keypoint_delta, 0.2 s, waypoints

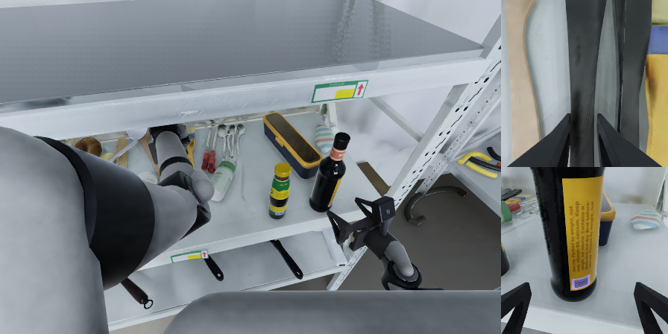R 239 520 359, -43 14 89, 90 -1 43, 87. L -267 565 599, -26 80 53, 90 0 43, 22. Base. Camera 581, 0 72 70, 100 0 0

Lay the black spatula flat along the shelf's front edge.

R500500500496500498504500502 L495489493488502494504501501 B500500500
